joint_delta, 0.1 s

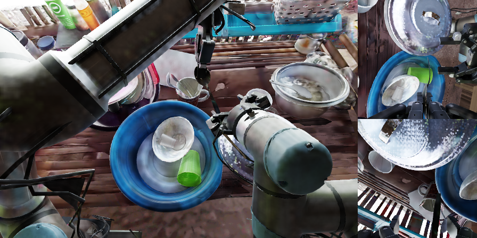R joints 97 -125 144 -154 -86 -28, 365 -107 279, 69 16 -70, -49 82 -29, 74. L joints 49 -61 55 -53 -113 -133, 439 -34 321, -62 2 -78, -77 -16 61, 7. Camera 66 -17 768, 46 6 -89, 8 -100 -3

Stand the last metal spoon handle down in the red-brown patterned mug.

R500500500500500500501 L471524480455704480493
